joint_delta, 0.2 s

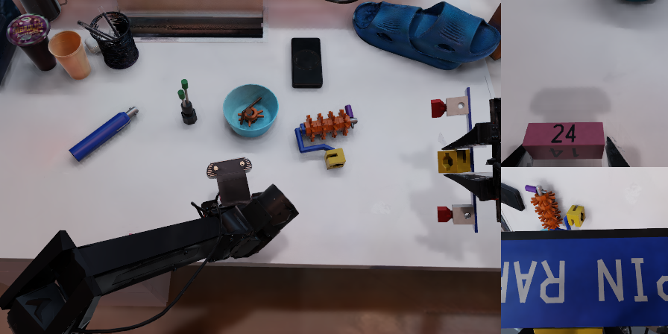R joints -16 90 91 -72 -38 67, 353 -275 231, 36 53 -77, -87 -10 -48, 34. L joints -50 109 69 -31 -38 -57, 343 68 52, 62 19 -76, 26 -97 -3, 46. Camera 17 -3 843, 46 5 -89, 5 -100 -3

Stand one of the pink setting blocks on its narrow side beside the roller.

R500500500500500500489 L463561542549411475490
